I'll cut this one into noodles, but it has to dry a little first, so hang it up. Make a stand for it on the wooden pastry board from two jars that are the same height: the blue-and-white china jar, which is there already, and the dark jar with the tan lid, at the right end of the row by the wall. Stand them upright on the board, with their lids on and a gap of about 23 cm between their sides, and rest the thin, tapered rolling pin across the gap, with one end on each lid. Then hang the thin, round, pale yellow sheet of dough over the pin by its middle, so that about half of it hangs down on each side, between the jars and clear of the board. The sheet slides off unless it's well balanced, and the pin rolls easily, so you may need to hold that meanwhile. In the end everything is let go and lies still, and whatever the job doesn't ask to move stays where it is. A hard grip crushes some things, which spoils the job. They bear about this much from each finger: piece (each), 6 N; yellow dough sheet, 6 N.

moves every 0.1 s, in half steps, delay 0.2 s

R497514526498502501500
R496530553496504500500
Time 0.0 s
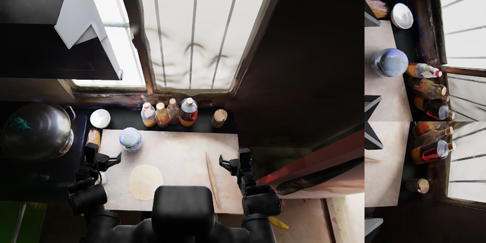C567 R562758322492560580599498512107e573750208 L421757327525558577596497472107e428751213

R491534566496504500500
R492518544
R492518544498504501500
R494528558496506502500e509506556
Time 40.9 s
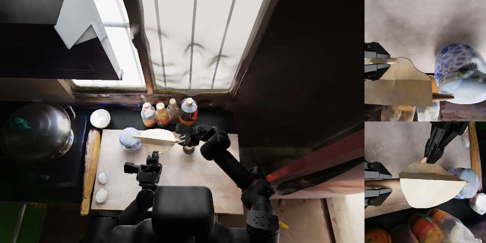C567 R501787343443582507511500599018e578741271 L469796330507571570505430571010e422752222

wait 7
L500500500500502500518
L502500499500502500518
L500500500500500500514
hold
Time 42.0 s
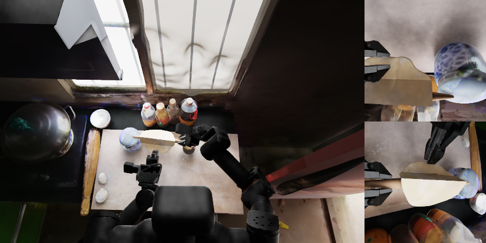C567 R501787343443582507511500599018e578741271 L469796330507571570505430571019e421752222

hold
hold
hold
hold
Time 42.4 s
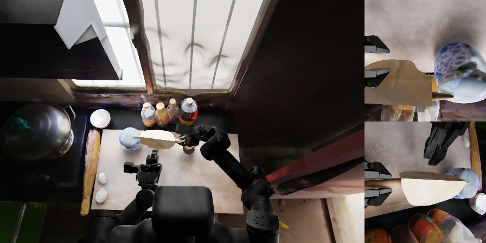C567 R501787343443582507511500599018e578741271 L469796330507571570505430571028e421751221

L486478484
L469454468
L458444458
L459446455
L460446457
L460446457
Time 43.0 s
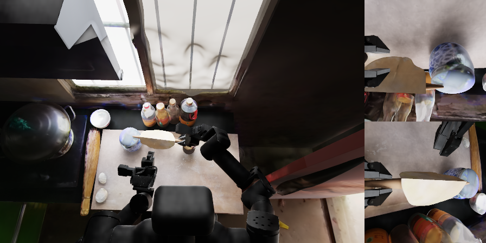C567 R501787343443582507511500599018e578741271 L463787324507571570505429571028e415748217

L474468473e478478468
L490492487e497492479
L497502495
hold
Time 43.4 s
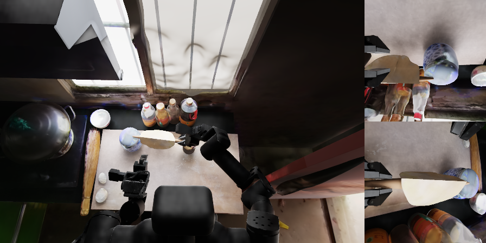C567 R501787343443582507511500599018e578741271 L457778318507571570505429570028e408743212

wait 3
R500500500487500501490
R499500498477500502490
R499500503470502503490
R499500503471502505490
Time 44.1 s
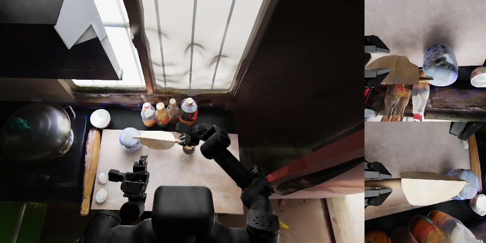C567 R501787343443582502511505599018e577740272 L457779318507571570505430571028e409743211

R499500503473502504490
R501500502472502502490
R501500502483500501490
R500500504e500488513
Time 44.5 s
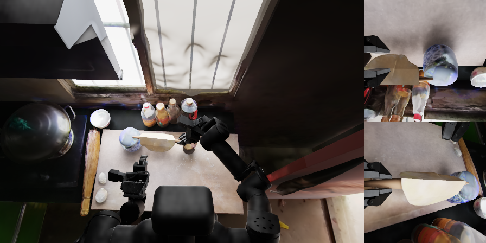C567 R501787343440579486511526596018e573737278 L457779318507571570505430571028e409743211

hold
hold
hold
hold
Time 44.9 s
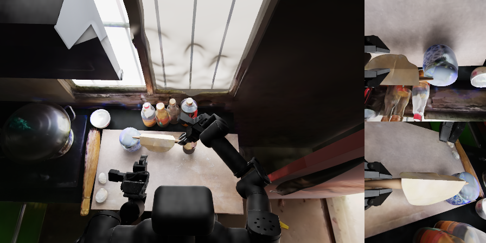C567 R501787343439577481511531594018e572735281 L457779318507571570505430571028e409743211

R499500503502500499525
R499500503502500499525
R499498503502500499521
R496494502500500500506
R496494502
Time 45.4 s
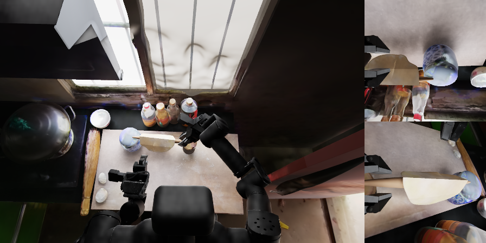C567 R501788343440578482512531594038e572735281 L457779318507571570505430571028e409743211

R496494502
R496496500
R511458504
R523420507
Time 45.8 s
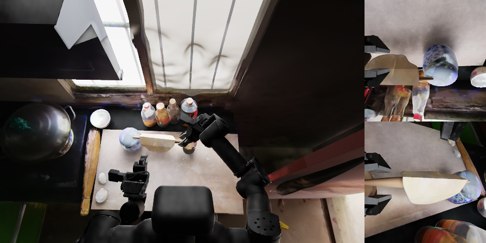C567 R501788343440578482512531594041e573734281 L457779318507571570505430571028e409743211

R534400515
R534400515
R521438512
R508478507
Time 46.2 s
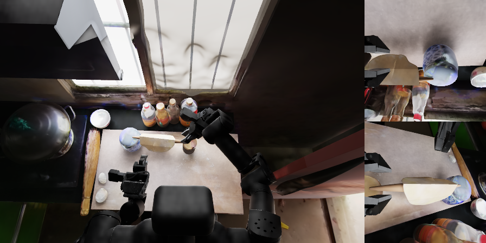C567 R505773344440578481511532594041e577731283 L457779318507571570505430571028e409743211

hold
hold
hold
hold
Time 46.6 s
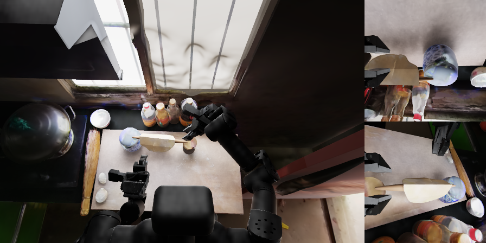C567 R507768345440578482511531595041e579728285 L457779318507571570505430571028e409743211

hold
hold
hold
hold
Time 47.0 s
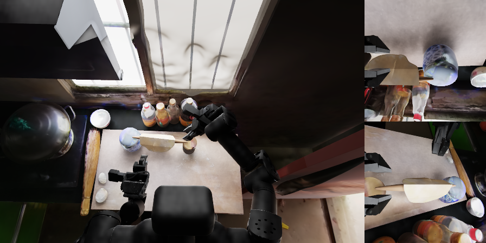C567 R507768345440578482512531594041e579728285 L457779318507571570505430571028e409743211

hold
hold
hold
hold
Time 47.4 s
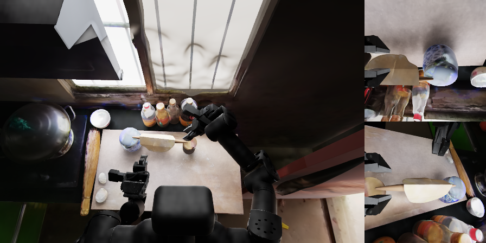C567 R507768345440578482512531594041e579728285 L457779318507571570505430571028e409743211

hold
hold
hold
hold
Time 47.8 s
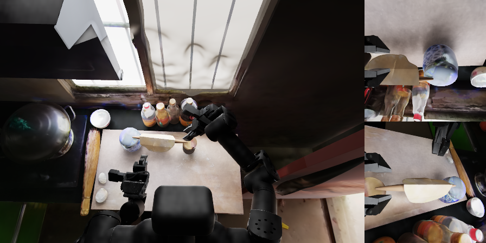C567 R507768345440578482512531594041e579728285 L457779318507571570505430571028e409743211

done
